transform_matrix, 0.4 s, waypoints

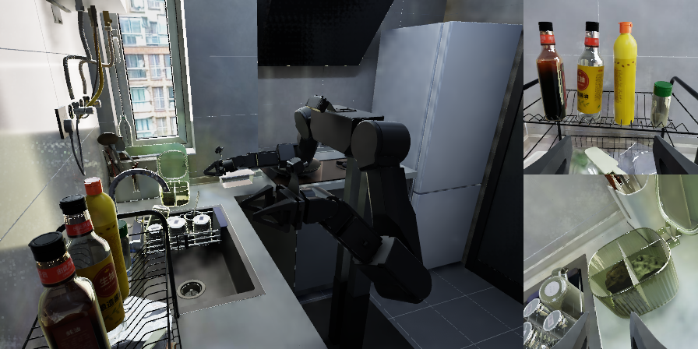R 503 -533 144, 97 -12 -23, -22 -85 -48, 28. L 530 351 367, 99 11 10, 11 -99 0, 59. Base. Camera 687 892 649, -29 -89 -34, -95 31 0
right matrix: 0.141 -0.218 0.966 0.503 -0.517 -0.848 -0.116 -0.533 0.844 -0.482 -0.233 0.144; gripper: 0.028
left matrix: -0.101 0.109 0.989 0.530 -0.010 -0.994 0.109 0.351 0.995 0.001 0.101 0.367; gripper: 0.059
base: 0.000 0.000 0.000

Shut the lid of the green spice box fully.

right matrix: 0.083 -0.284 0.955 0.498 -0.317 -0.916 -0.245 -0.614 0.945 -0.283 -0.166 0.173; gripper: 0.032
left matrix: -0.101 0.109 0.989 0.530 -0.010 -0.994 0.108 0.351 0.995 0.001 0.101 0.367
base: 0.000 0.000 -0.001
